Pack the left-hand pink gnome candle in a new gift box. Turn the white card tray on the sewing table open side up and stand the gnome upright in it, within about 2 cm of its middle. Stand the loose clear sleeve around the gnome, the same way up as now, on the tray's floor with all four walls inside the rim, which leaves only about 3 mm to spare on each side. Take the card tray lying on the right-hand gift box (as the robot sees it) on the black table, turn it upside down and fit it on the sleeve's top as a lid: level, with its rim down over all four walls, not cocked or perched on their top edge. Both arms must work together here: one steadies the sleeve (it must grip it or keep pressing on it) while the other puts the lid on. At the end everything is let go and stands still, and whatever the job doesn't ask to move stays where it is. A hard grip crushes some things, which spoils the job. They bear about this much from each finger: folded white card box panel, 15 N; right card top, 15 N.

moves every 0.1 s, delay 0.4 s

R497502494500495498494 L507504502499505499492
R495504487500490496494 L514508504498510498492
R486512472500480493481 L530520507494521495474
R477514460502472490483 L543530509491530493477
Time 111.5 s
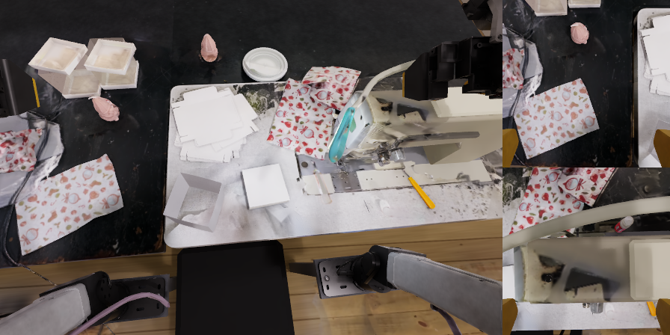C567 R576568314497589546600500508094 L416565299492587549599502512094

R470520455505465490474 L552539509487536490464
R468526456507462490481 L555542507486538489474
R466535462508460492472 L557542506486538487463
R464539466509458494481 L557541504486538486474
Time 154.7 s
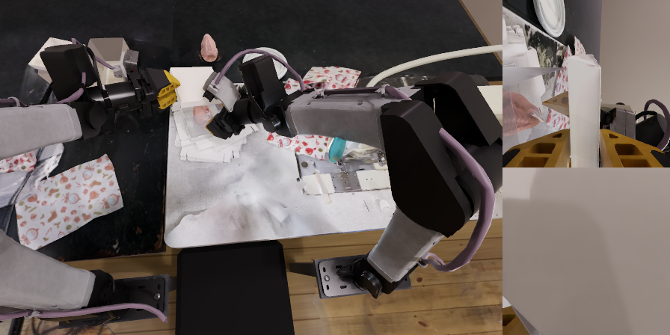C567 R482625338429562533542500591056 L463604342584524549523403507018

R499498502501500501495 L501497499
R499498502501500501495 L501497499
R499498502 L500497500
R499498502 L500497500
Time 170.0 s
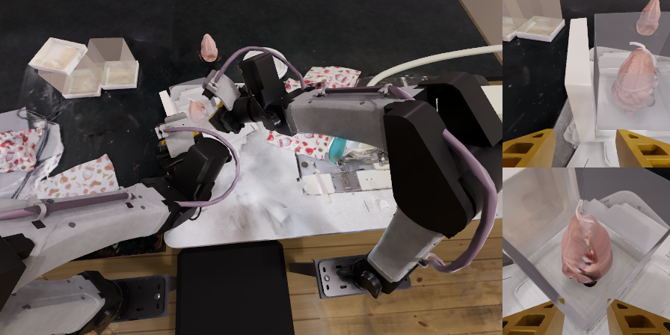C567 R482624338429562533542500591027 L463622320466539586593500537041

L498503506500498497500
L496505510500498496495
L496505512500498494495
L497507512499499495500
L500507510499501496500
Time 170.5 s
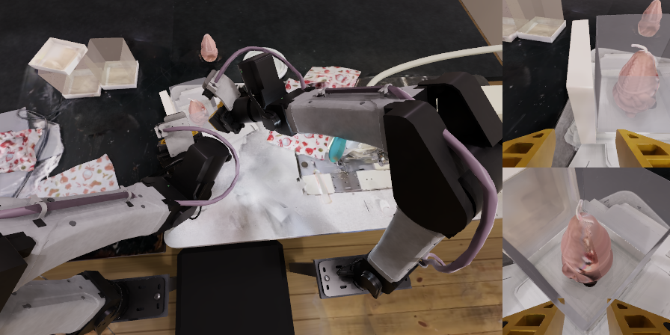C567 R482624338429562533542500591027 L462622320466539585593500538041

L502506507499502497500
L502506505499502498500
L503504503499503499500
L504504502498503499500
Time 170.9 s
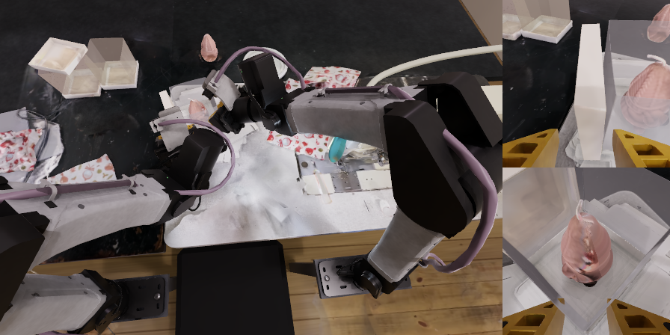C567 R482624338429562533542500591027 L459623324462539584591496542036

L504503501498503500500
L504503500498503500500
L503503500498502500500
L503503500498502500500
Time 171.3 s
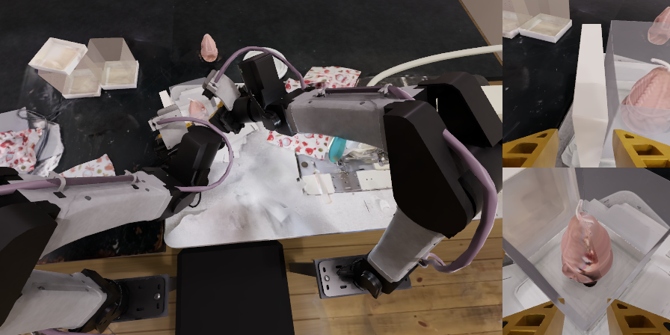C567 R482624338429562533542500591027 L459624326463539584590494543036

L503503500
L502503500
L501502499
hold
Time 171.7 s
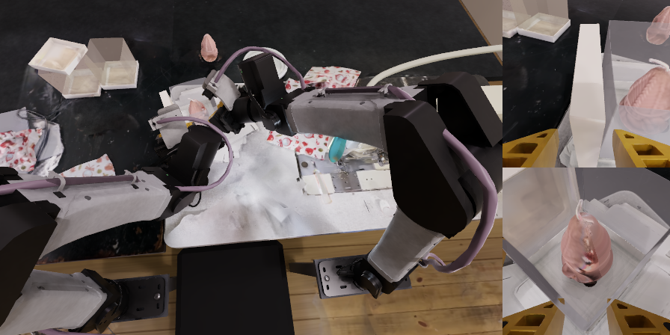C567 R482624338429562533542500591027 L459623326464539584590493542036

hold
hold
hold
L500499500500500500495
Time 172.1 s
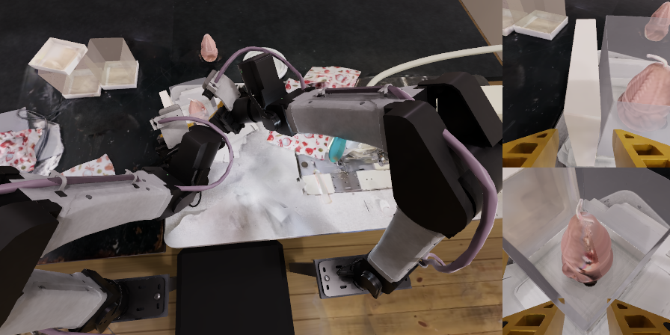C567 R482624338429562533542500591027 L460624326465541584591494541036

L500499500500500500495
L500499500500500500495
hold
hold
hold
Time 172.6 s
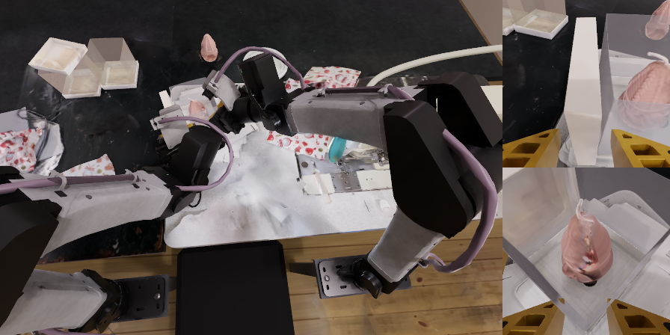C567 R482624338429562533542500591027 L460624326465541584591494541034

hold
hold
L500499500501500500495
L500499500501500500495
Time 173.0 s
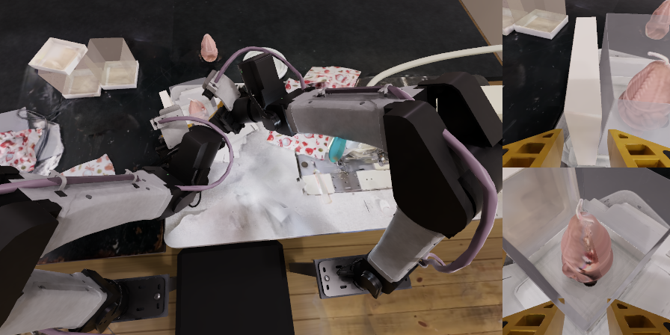C567 R482624338429562533542500591027 L460624326464541584591495541029

hold
hold
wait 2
L500500500500500500495
L499501499500500500495
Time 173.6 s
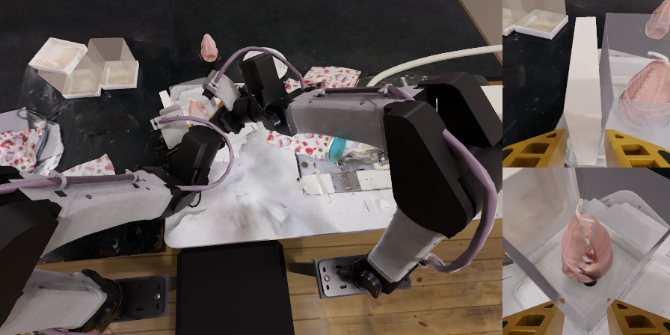C567 R482624338429562533542500591027 L460624326464541584591495541025

hold
hold
L499502499
L499502499
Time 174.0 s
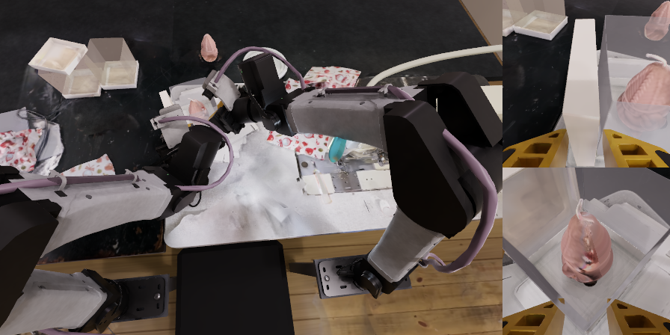C567 R482624338429562533542500591027 L460624326465541584591494541021

L499501499499500501495
L499502499499500501495
hold
hold
hold
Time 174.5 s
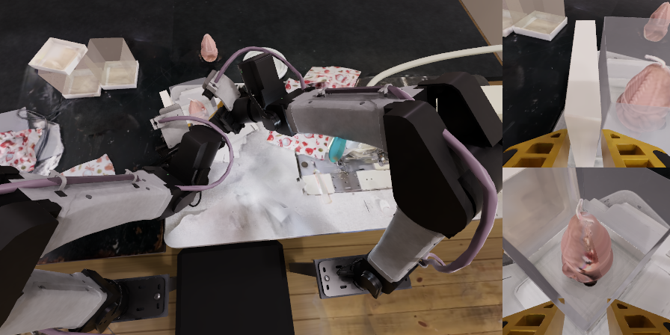C567 R482624338429562533542500591027 L460624326465540584591494541019

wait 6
L497499497
L495496495498500501500
L492489491497502502500
L489481489498504502500
L489475490496513507500
L490473491493521511500
L491475490489531519500
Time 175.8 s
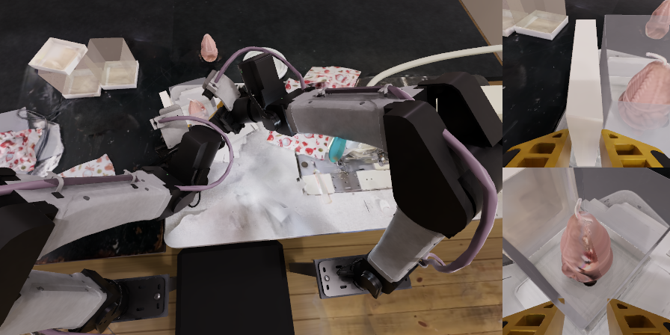C567 R482624338429562533542500591027 L459624325464542584591497541018

L493477489486539524500
L495477491488543527500
L498475494491546527500
L502475497496546527500
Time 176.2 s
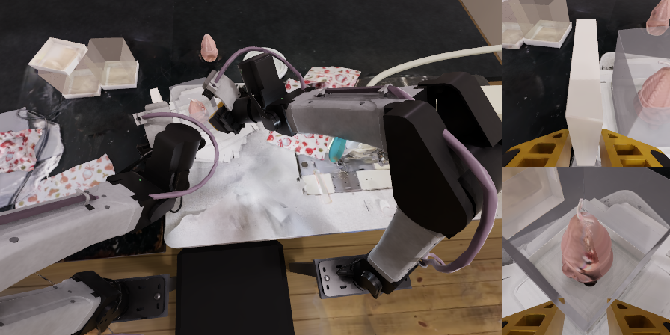C567 R482624338429562533542500591027 L453617321470544585595506531018

L505474500501547528500
L509473504506548528500
L510474505510548529500
L512475506513548529500
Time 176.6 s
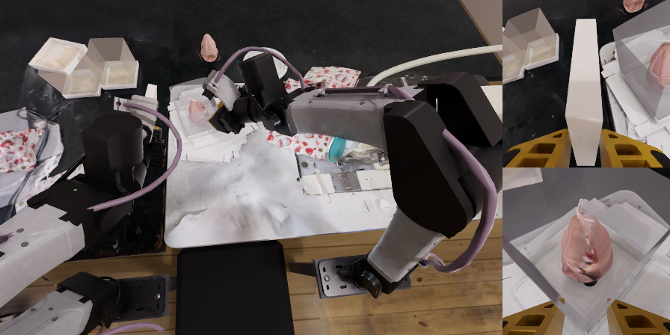C567 R482624338429562533542500591027 L445609318487550585595532496018

L512473506515548529500
L512470508518548529500
L512468510520547528500
L514470512523546527500
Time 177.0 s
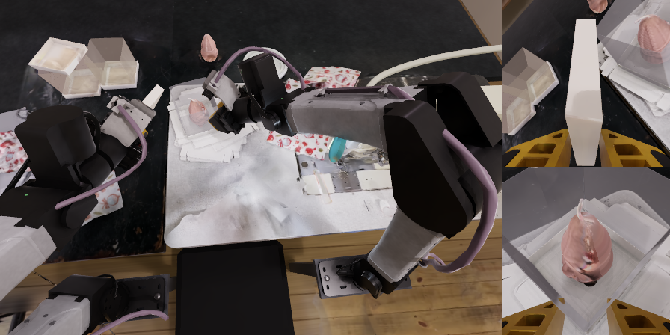C567 R482624338429562533542500591027 L441606318507550586574555462018

L515471513526545526500
L518475514530543523500
L519475515533542521500
L522481516531539518500
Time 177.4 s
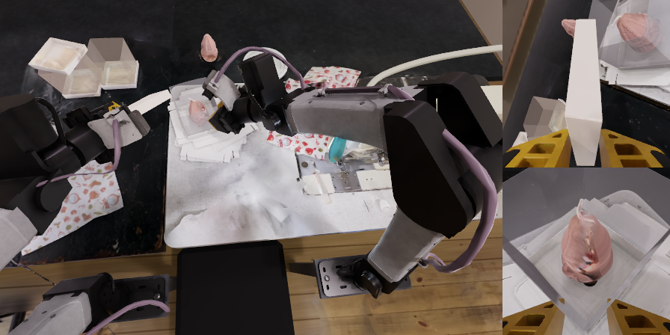C567 R482624338429562533542500591027 L439602320525547585541574447018

L522485517530536516500
L527489519525528511500
L530493519520521507500
L536498519513516504500
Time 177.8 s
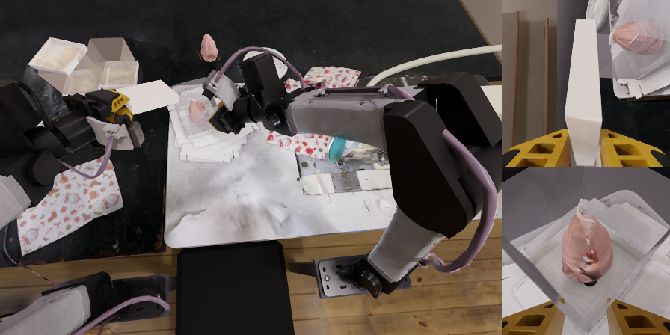C567 R482624338429562533542500591027 L441599326550535579498592460018

L542502519509513501500
L537502515505509500500
L529503511501505498500
L519499509500502498500
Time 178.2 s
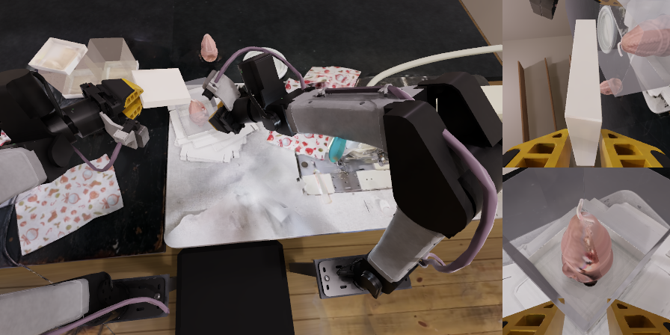C567 R482624338429562533542500591027 L447600333564526572478596485018

L514497507
L509495506
L506493505
L505493504500502497500
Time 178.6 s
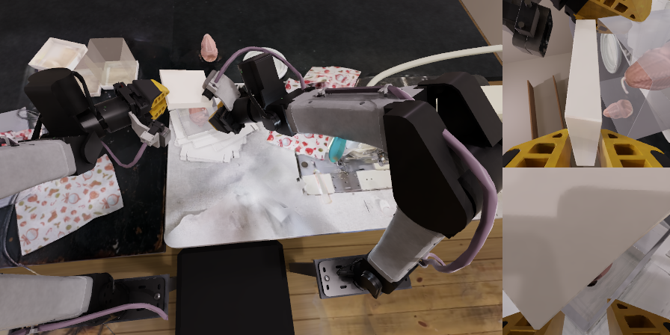C567 R482624338429562533542500591027 L458604336570524567475596492018

L505493504500502497500
L505493504500502497500
L505492504500502497500
L505492503501502498500
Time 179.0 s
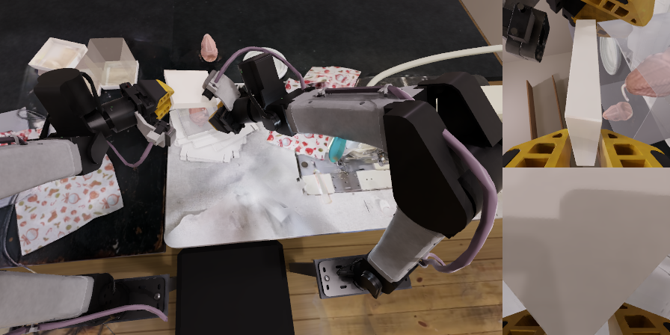C567 R482624338429562533542500591027 L460605337570524567475596491018

L504494501
L503497500
L502499499
hold
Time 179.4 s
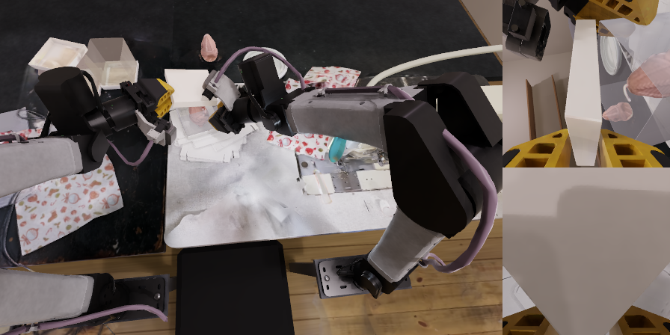C567 R482624338429562533542500591027 L460604338570524567476597491018

hold
hold
hold
hold
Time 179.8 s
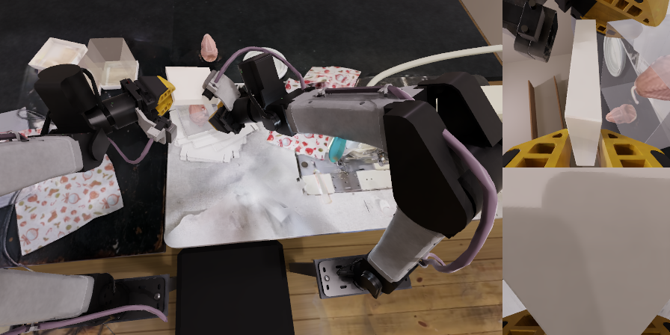C567 R482624338429562533542500591027 L461603338571523566477597492018

L500501500501499500500
L501503499501497499500
L501507498500496499500
L500515496498494499500
L498520495496494499500
L497520496494495499500
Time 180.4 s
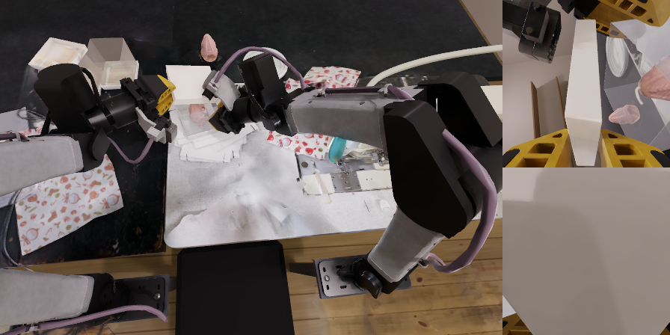C567 R482624338429562533542500591027 L461602338572521567477597495018

L496517497494496499500
L496514497496497500500
L497513496496497500500
L497512496496497500500
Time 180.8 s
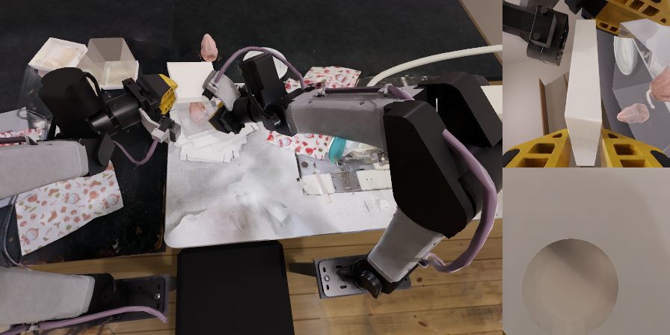C567 R482624338429562533542500591027 L463602338571518568478598498018

L497512496496497500500
L497509497497498500500
L498505498
L499503499
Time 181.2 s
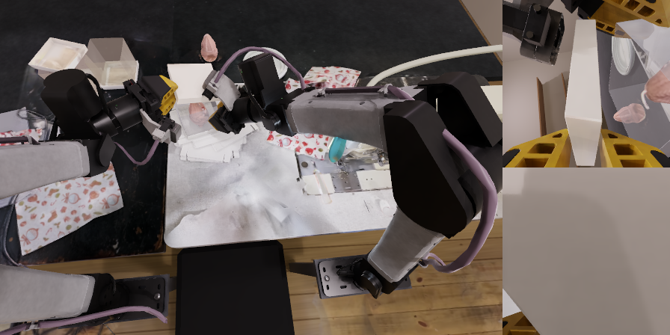C567 R482624338429562533542500591027 L462602339570518569478598497018

hold
hold
hold
hold
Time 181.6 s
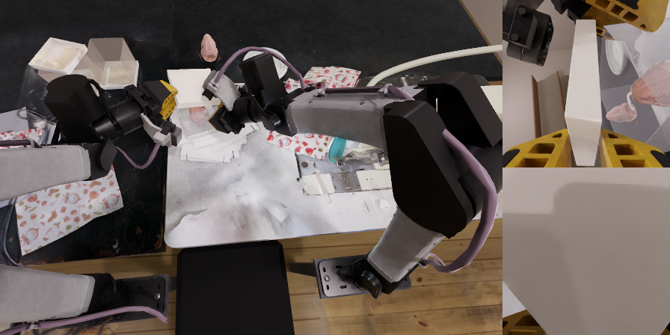C567 R482624338429562533542500591027 L462605338569520569479597493018

L499501500
L499503499
L499505499
L499506499
L499506499
L499506500
R500499500500500501495 L498505500
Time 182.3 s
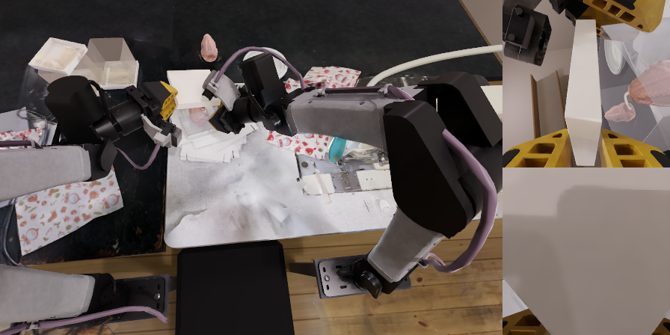C567 R482624338429562533542500591027 L462606337569520570479597493018

R500500500500500500495 L498506499
L497504499
L497504499
L497503499
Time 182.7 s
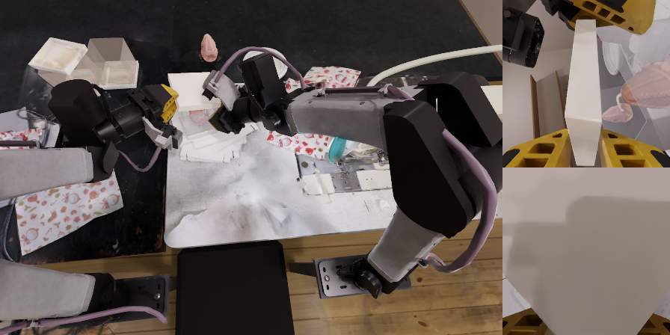C567 R482624338429562533542500591027 L462607337569520570479597493018

L498502499
L498502498
L498501498
L498501499
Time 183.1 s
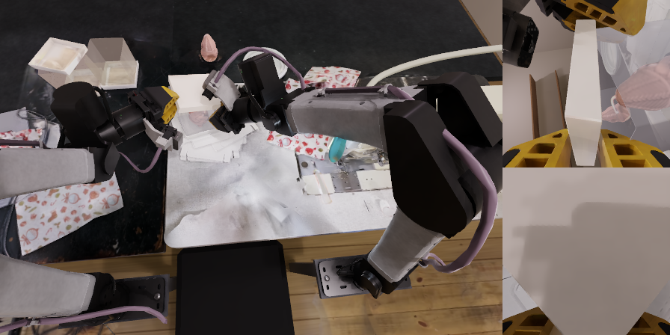C567 R482624338429562533542500591023 L461609337569520570479597493018

hold
hold
hold
hold
hold
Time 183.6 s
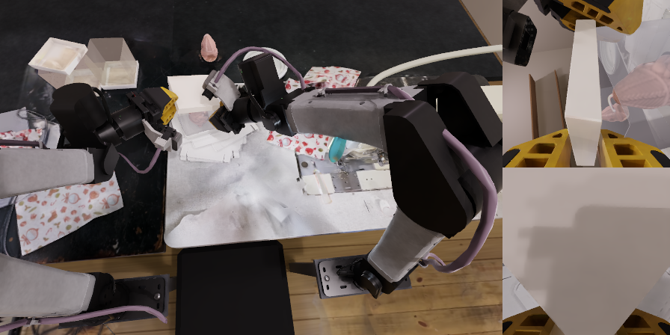C567 R482624338429562533542500591023 L461609337569521570479597492018

L500499500
L499499500
L498499499
L497499500
L497499500
L498500500
hold
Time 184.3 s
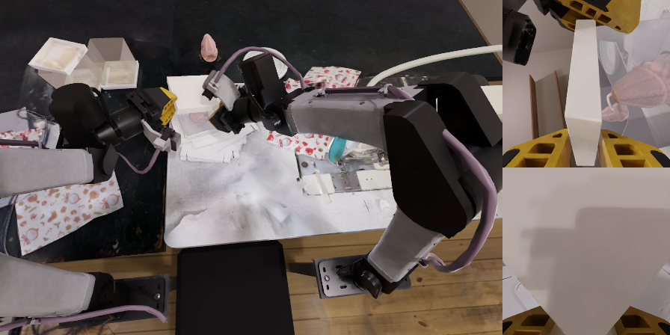C567 R482624338429562533542500591023 L460609337569520569479597492018

hold
hold
hold
L498500501
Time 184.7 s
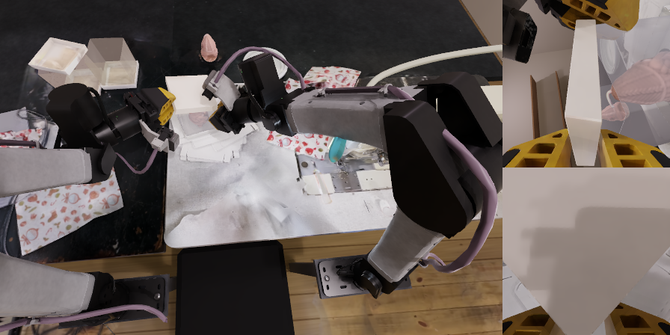C567 R482624338429562533542500591023 L460609337569520569479597493018

L498500501
L498500501
L498500501
L498500501500499501504
L498500501
L499500502
L499499502
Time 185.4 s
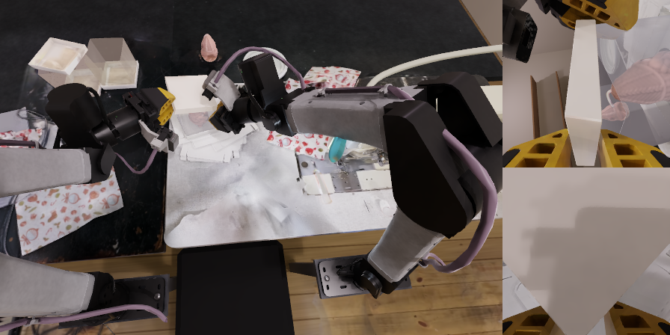C567 R482624338429562533542500591023 L459609337569520569479597493018

L499498502
L499498502
L499498502501499500505
L499497502501499500505
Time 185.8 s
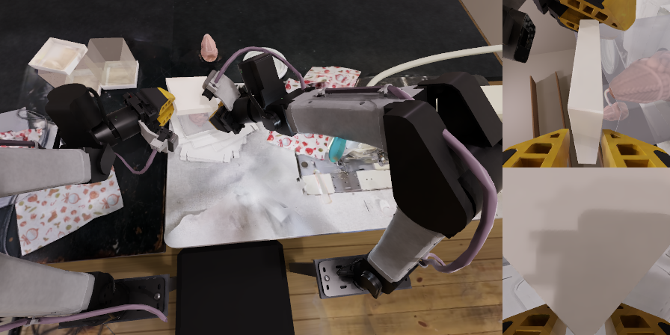C567 R482624338429562533542500591023 L459610336569520569478597493021

L499498502
L499497502
L499497501
L500497501
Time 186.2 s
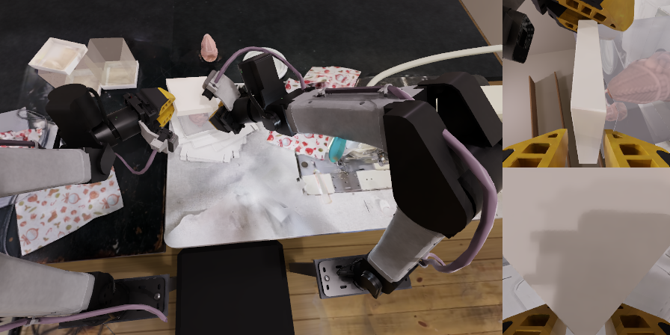C567 R482624338429562533542500591023 L459610336569521569478597492024

L500497501
L500498501
L500498501
L500498501
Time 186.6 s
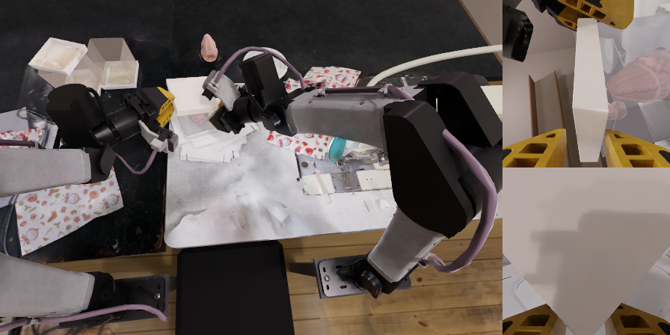C567 R482624338429562533542500591023 L459610337569521569478597493025

L500498501
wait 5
L499500500
L498500499
L497501499
L497502499
L497503498
L497504497
L496506496499502500506
L497507495499502500506
L497507494499502500513
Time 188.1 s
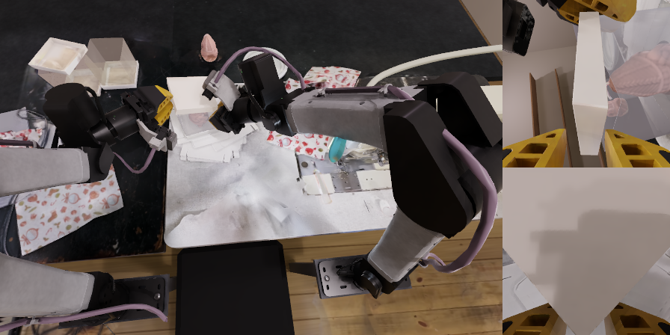C567 R482624338429562533542500591023 L458609337568520570478597493025

L497508494499502500511
R500500500500500501495 L497507493499503500513
R500500500500500501495 L498507492499503500509
R499500499 L500508493498503501500
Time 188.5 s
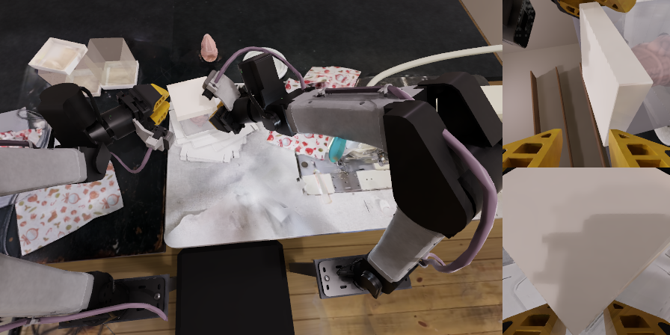C567 R482624338429562533542500591023 L456609337567520571479597493033

L502508493498503501500
L503508493499503501500
L502506494
L502507494
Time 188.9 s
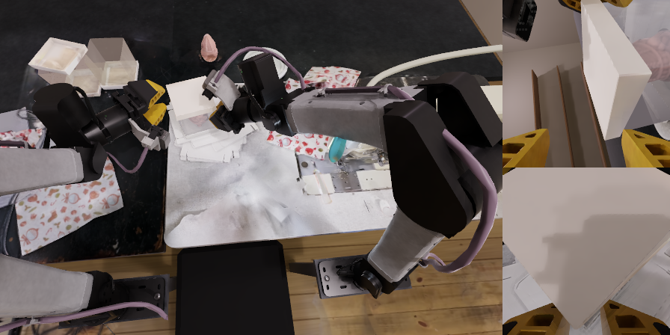C567 R482624338429562533542500591018 L454608337567519571479598494049

L502507494
L502507495
L502507495
L501507496
